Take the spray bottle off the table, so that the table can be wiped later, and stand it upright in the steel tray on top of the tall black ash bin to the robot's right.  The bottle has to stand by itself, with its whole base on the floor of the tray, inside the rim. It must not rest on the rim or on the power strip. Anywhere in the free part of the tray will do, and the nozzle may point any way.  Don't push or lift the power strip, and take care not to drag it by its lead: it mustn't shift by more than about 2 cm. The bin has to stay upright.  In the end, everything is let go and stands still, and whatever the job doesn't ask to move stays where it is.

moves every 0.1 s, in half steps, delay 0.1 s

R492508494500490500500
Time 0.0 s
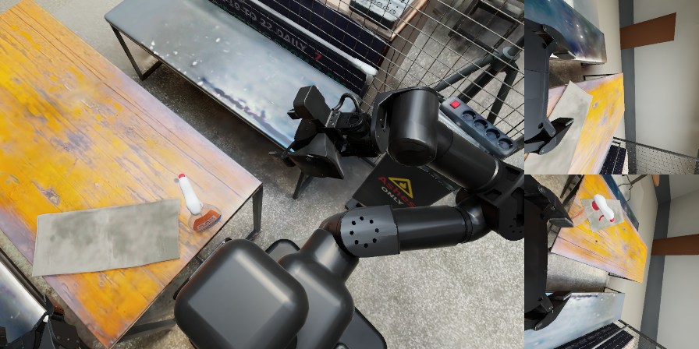C568 R509672343426558533539498592105e618662297 L364702252444525579582501558105e455734189

R484514488499482502500
R480518483498478503500
R485514487499484502500
R485514487500484503494
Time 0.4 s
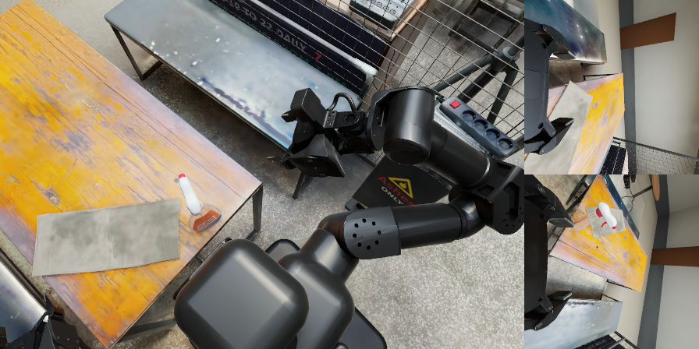C568 R506674341422557524529499596105e617666300 L364702252444525579582501558105e455734189

R482516484500480503494
R479518482499480502500
R482516484499484502500
R482516484499482502500e489528522
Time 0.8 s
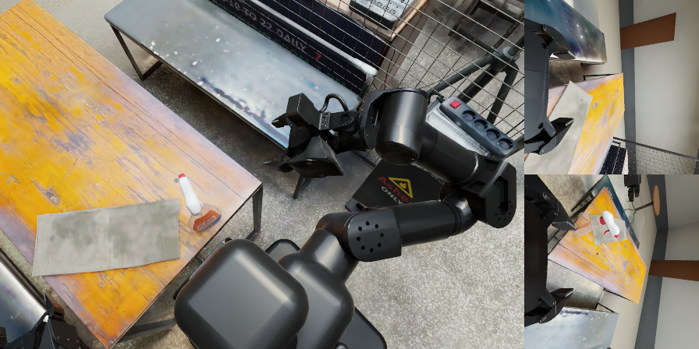C568 R503677339419556514517499599099e616671304 L364702252444525579582501558105e455734189

R482516484499480502500e488528523
R480516483499480502500
R480516483499482502500
R479518482499482502495
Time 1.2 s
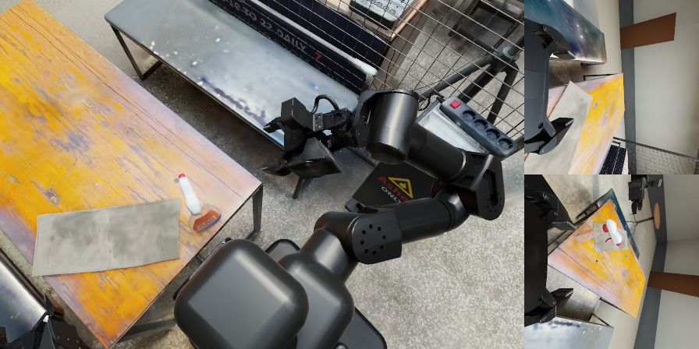C568 R500681336417556503504500600099e614675307 L364702252444525579582501558105e455734189

R479518482499482502494
R480518480499482502500
R481518481499482502500
R486514485499488502500
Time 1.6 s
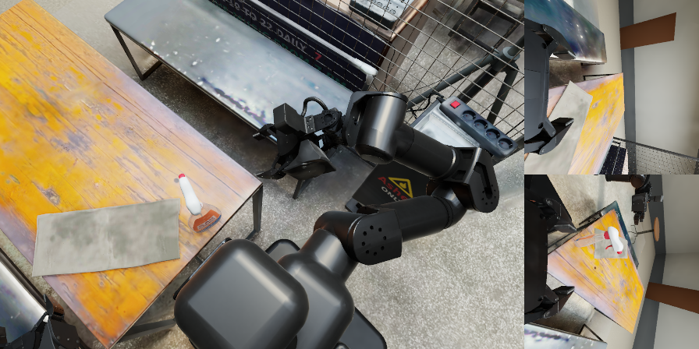C568 R496684333417555493491500600094e613676310 L364702252444525579582501558105e455734189

R485514487499488502500
R482516484499484502500
R481520481499484502500
R480520483499484502500
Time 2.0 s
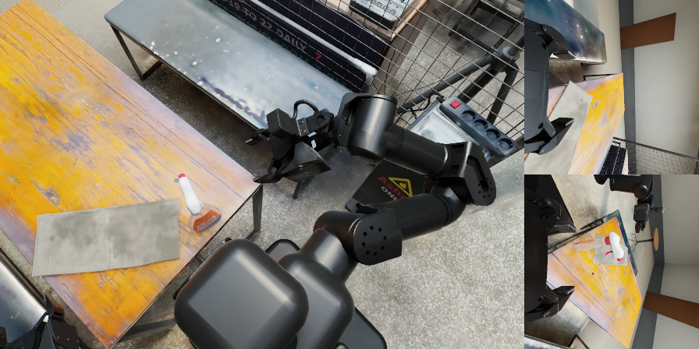C568 R492687330417554484481500598093e612677312 L364702252444525579582501558105e455734189

R485516484497486500500
R486516485497488500494
R482518487499488502494
R480520483497486500500
